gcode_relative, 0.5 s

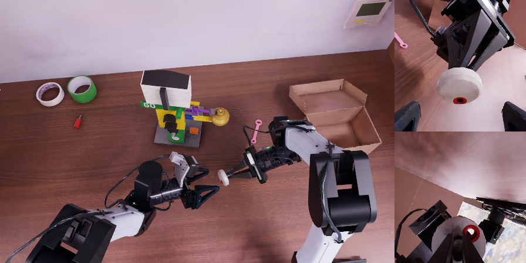R 281 -103 109, -12 89 -45, -88 -31 -37, 9. L 265 -42 122, 21 -95 -24, -86 -30 42, 67. Camera -1 1 919, 47 -3 -88, -9 -100 -2

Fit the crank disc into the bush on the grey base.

T1 G91 G1 X0.0 Y0.0 Z0.0 A0.0 B-0.2 C0.1 S0.0
T2 G91 G1 X0.8 Y-4.3 Z-1.8 A0.1 B0.1 C0.0 S67.6
